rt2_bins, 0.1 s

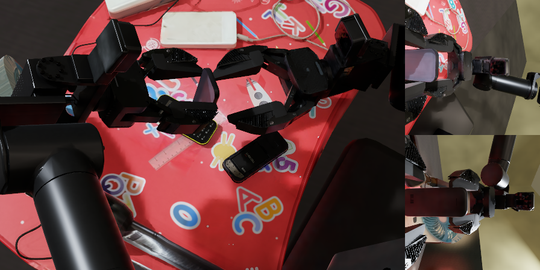R 321 -50 142, 63 76 16, 77 -64 1, 64. L 337 -30 186, -56 -67 -50, -77 64 0, 50. Camera 126 324 985, 20 -33 -92, -85 -52 0

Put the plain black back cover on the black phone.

0 130 130 129 128 128 128 56 128 128 128 128 128 128 133
